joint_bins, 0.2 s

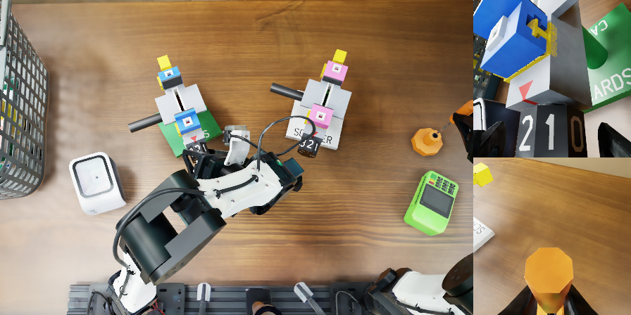R joints -45 90 58 -25 -51 -50, 347 -412 168, 79 31 -53, 36 -93 -1, 20. L joints -53 115 68 -67 -66 -67, 295 120 99, 62 68 -39, 26 -65 -71, 66. Camera 30 32 906, 30 1 -95, 0 -100 -1

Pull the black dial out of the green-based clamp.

128 128 128 129 128 128 11 128 128 128 128 128 128 153
